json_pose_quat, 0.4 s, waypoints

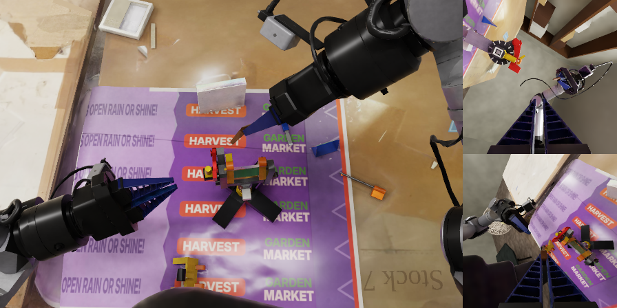R 380 17 355, -27 68 -68, 69 -35 -63, 9. L 292 128 274, 57 -82 7, 40 35 85, 14. Camera 153 -4 862, 34 7 -94, 21 -98 0
{"right": {"position": [0.380, 0.017, 0.355], "rotation": [0.399, -0.822, -0.405, -0.031], "gripper": 0.009}, "left": {"position": [0.292, 0.128, 0.274], "rotation": [0.731, 0.571, 0.374, 0.020], "gripper": 0.014}}

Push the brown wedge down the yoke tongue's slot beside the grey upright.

{"right": {"position": [0.387, -0.011, 0.356], "rotation": [0.303, -0.749, -0.586, -0.062], "gripper": 0.000}, "left": {"position": [0.271, 0.114, 0.253], "rotation": [0.719, 0.568, 0.400, 0.019], "gripper": 0.015}}
